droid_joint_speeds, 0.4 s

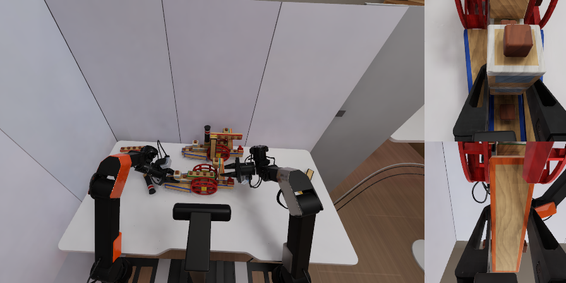R joints 14 115 -69 -9 70 140, 363 -71 138, 1 97 -23, -100 0 -2, 31. L joints -8 122 -81 35 -60 76, 361 138 63, -2 -87 -50, -100 1 2, 31. Camera -100 -13 808, 70 -1 -72, 3 -100 4

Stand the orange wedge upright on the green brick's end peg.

[0.02, 0.01, 0.03, -0.01, -0.03, 0.03, 1.00, 0.00, 0.00, 0.00, 0.00, 0.00, 0.00, 1.00]
